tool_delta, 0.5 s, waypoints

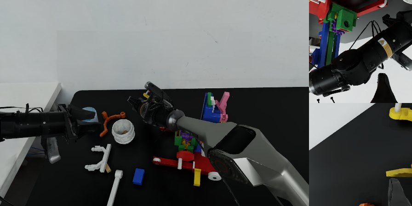R -76 577 513, -28 67 69, 78 57 -24, 29. L -191 418 328, 77 48 42, -52 9 85, 44. Camera 635, -3 73 68, 100 4 0

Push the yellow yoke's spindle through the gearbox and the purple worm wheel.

R508501500499503502499 L500500500500500500499
